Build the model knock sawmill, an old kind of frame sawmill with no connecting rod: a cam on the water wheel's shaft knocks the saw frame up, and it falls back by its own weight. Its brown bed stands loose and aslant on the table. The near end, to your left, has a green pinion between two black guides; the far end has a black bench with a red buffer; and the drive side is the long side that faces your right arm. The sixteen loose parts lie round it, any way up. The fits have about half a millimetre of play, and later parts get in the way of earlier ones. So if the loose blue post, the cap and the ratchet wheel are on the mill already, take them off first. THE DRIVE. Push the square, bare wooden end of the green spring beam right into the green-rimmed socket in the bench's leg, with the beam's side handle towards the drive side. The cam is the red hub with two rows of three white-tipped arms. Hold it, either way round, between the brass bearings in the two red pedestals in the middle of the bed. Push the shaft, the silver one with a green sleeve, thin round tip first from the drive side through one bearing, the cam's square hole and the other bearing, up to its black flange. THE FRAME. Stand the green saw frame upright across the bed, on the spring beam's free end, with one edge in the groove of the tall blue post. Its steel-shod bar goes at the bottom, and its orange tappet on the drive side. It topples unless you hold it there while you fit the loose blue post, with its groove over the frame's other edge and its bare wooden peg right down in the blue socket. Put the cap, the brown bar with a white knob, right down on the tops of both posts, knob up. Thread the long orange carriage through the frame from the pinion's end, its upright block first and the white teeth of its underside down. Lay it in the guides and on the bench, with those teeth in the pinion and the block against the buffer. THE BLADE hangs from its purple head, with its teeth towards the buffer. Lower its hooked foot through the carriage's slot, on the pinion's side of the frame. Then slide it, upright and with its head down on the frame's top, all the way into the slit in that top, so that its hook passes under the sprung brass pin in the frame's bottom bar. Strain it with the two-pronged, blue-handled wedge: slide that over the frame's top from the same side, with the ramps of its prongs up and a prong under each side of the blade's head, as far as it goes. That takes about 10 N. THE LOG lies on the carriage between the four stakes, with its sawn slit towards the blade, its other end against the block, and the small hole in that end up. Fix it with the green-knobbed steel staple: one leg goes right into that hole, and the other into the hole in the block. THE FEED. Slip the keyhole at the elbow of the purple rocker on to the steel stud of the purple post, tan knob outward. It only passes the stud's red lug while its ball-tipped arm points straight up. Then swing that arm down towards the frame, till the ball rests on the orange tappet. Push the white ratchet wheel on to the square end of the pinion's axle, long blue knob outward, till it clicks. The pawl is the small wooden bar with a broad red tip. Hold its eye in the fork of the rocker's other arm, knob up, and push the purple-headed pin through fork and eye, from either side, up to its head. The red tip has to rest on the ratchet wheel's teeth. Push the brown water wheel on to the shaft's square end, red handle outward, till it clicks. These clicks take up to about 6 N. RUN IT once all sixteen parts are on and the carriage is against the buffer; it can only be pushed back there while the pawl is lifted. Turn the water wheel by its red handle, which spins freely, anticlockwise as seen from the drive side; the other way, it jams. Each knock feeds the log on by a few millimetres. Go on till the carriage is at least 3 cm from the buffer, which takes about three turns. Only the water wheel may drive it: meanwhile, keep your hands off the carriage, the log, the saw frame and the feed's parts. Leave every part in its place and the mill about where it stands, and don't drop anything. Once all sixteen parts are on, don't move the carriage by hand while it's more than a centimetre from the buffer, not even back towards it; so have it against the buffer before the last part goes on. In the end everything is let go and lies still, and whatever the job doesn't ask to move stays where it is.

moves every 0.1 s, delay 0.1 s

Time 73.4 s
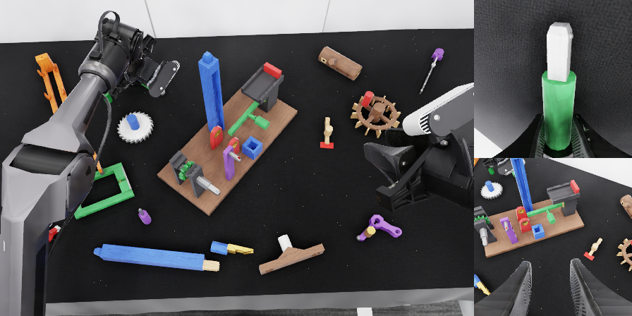C562 R540601305455560566584503554025 L443672390483590540444524421020

R462496514491493507500 L496471501502500500490
R472497509493495505500 L497475501
R471498510493494506500 L499471502505501500490
R467500512492493506500 L499464504509502499490
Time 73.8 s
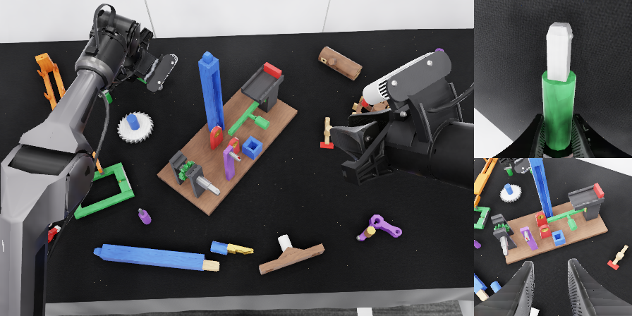C562 R530600310448564557581513558025 L442666390483590541444525421020

R465498512492493507500 L500462504510502499490
R464499513492493507500 L503457505514503498490
R462500514492493508500 L505454504516504498490
R462500514492493508500 L506455504516504498490
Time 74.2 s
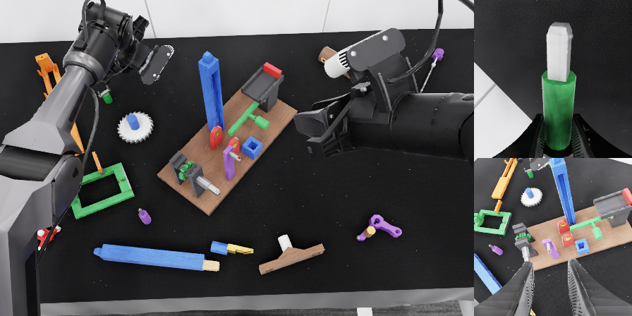C562 R518600315440564548575525561025 L443656390485585551443535425020

R464498513491493508500 L510451502518505498490
R465496513491493509500 L513450499518506497490
R470496510492493508500 L513454498517506497490
R474502507493495506500 L516453496517507497490
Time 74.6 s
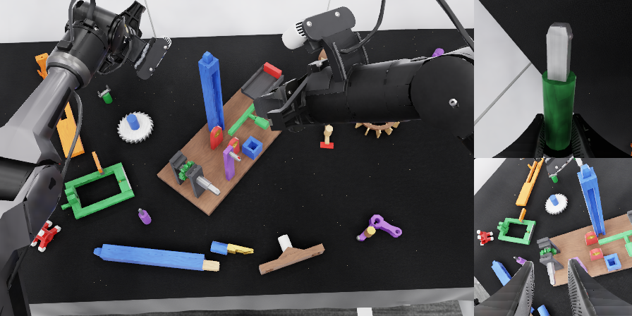C562 R506600320431562537568537563025 L446643390490576565440548435020

R476507508495496504500 L518453493518508497490
R480508506497497503500 L517458493516507497490
R482507506499498502500 L518457490517508496490
R484507505 L519456487517509495490
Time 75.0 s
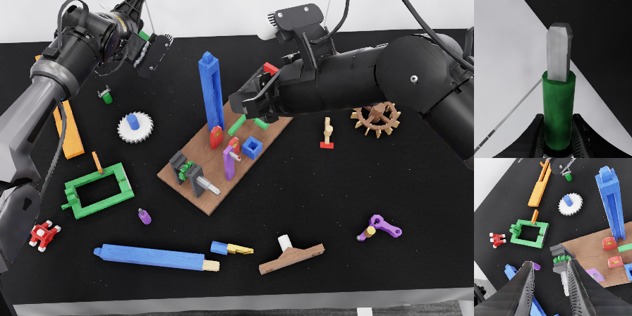C562 R500603323429563532566542563025 L451632387498565576437558448020

R487505504 L518460487516508496490
R492502503 L520459485516509495490
R496500501 L522459481516510495490
R498499500 L520463482515509495490
